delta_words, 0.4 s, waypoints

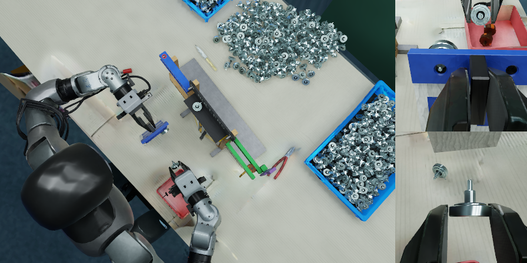R -60 908 46, -52 40 75, 83 7 55, 24. L -129 863 154, 58 37 -73, -79 1 -62, 10. Camera 1013, 0 99 16, 100 0 0

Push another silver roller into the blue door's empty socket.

R left 34 up 8 away 28 tipaway 8 ccw 3 tipleft 3 close 24 L right 0 tipaway 0 close 10
